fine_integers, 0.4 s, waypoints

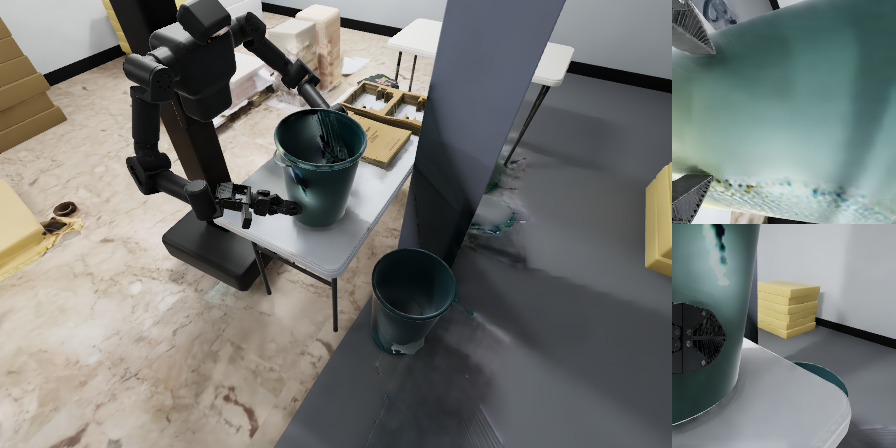R 518 -191 131, 75 55 -38, -25 -30 -92, 0. L 488 47 142, 28 -95 -16, -96 -29 -1, 108. Camera 1067 -845 1010, -34 57 -75, 86 51 -1
51813,-19142,13108,-18439,8237,-6709,0,48812,4749,14204,15526,-11622,13275,10800

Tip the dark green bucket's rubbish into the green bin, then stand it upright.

50849,-16379,12792,-18355,7702,-6194,0,48209,3389,14110,15226,-11650,13211,10800
